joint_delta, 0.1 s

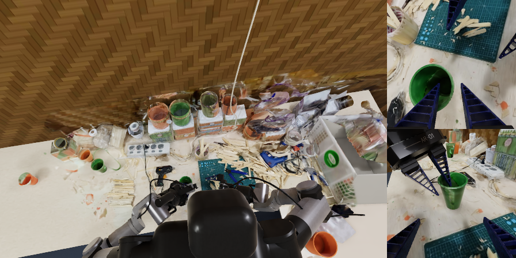R joints -44 -57 99 -93 134 34 86, 263 -33 69, 28 92 -26, 96 -29 0, 103. L joints -4 43 -40 -131 23 57 107, 271 58 73, 39 -51 -77, -91 -34 -23, 36. Camera 53 30 1275, 42 -3 -91, -9 -100 -1

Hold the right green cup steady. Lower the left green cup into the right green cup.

R500500500500500500500501 L500500500500499500500504
